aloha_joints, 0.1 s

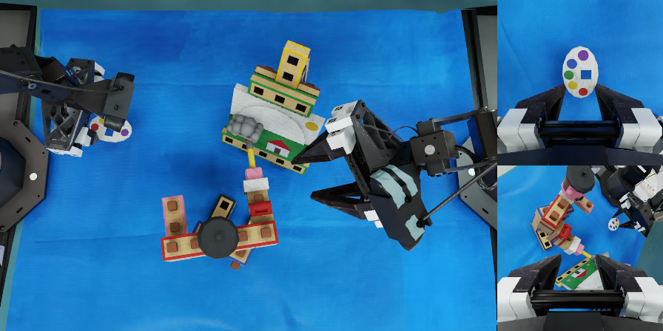R joints 9 -21 36 -5 24 -35, -50 -74 226, -8 77 -63, 71 49 51, 52. L joints 27 -20 56 -7 47 41, 83 271 50, -3 -15 -99, -99 17 0, 45. Camera -163 15 770, 23 -1 -97, 0 -100 1
[0.475, -0.342, 0.985, -0.125, 0.829, 0.724, 0.70, 0.150, -0.362, 0.628, -0.091, 0.411, -0.611, 0.82]

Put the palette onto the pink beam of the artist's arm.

[0.360, -0.348, 0.809, -0.089, 1.002, 0.522, 0.00, 0.150, -0.362, 0.628, -0.091, 0.411, -0.611, 0.81]
